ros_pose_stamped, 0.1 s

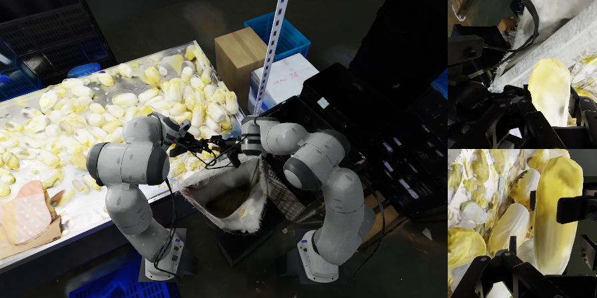R 480 160 133, 20 92 -33, 7 32 94, 72. L 434 167 134, -14 -70 -70, 14 68 -72, 41. Camera -174 44 1228, 50 3 -87, 1 -100 -3
right_pose: {position: {x: 0.4800, y: 0.1597, z: 0.1332}, orientation: {x: 0.085, y: 0.811, z: 0.575, w: 0.064}}
right_gripper: {position: 0.0723}
left_pose: {position: {x: 0.4339, y: 0.1668, z: 0.1345}, orientation: {x: -0.094, y: -0.916, z: 0.388, w: 0.039}}
left_gripper: {position: 0.0410}

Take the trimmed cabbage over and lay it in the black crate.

right_pose: {position: {x: 0.4798, y: 0.1599, z: 0.1347}, orientation: {x: 0.085, y: 0.811, z: 0.575, w: 0.063}}
right_gripper: {position: 0.0325}
left_pose: {position: {x: 0.4340, y: 0.1668, z: 0.1347}, orientation: {x: -0.094, y: -0.916, z: 0.389, w: 0.039}}
left_gripper: {position: 0.0005}
